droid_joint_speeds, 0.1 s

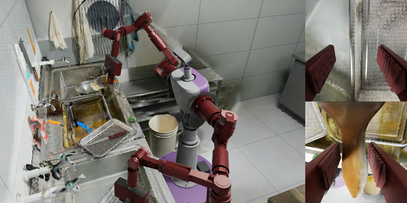R joints 66 64 -26 -84 128 86 38, 496 -250 238, 26 6 -96, 21 -98 0, 32. L joints -21 35 13 -102 -84 83 -88, 576 472 -80, 14 11 -98, 66 -75 1, 50. Base. Camera 679 1071 970, -28 -78 -56, -94 34 0

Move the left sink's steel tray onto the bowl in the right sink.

[0.00, 0.00, 0.00, 0.00, 0.00, 0.00, 0.00, 1.00, 0.12, -0.02, 0.06, -0.03, 0.10, -0.13, -0.04, 0.46, 0.000, 0.000, 0.00]
